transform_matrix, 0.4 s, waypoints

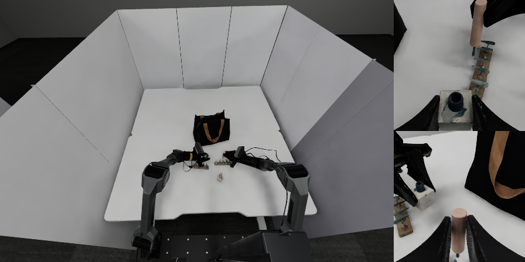R 448 -97 108, 51 81 -31, 85 -53 0, 13. L 449 20 72, 25 -81 -53, -96 -29 0, 27. Camera -56 78 963, 63 0 -78, -1 -100 -2
right matrix: 0.163 0.847 0.506 0.448 0.258 -0.532 0.807 -0.097 0.952 0.000 -0.305 0.108; gripper: 0.013
left matrix: 0.151 -0.957 0.248 0.449 -0.509 -0.290 -0.811 0.020 0.847 -0.003 -0.531 0.072; gripper: 0.027

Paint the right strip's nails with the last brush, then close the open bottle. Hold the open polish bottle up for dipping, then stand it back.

right matrix: 0.161 0.852 0.499 0.453 0.268 -0.524 0.808 -0.090 0.950 0.003 -0.313 0.149; gripper: 0.000
left matrix: 0.150 -0.958 0.246 0.449 -0.509 -0.288 -0.811 0.020 0.847 -0.003 -0.531 0.072; gripper: 0.000
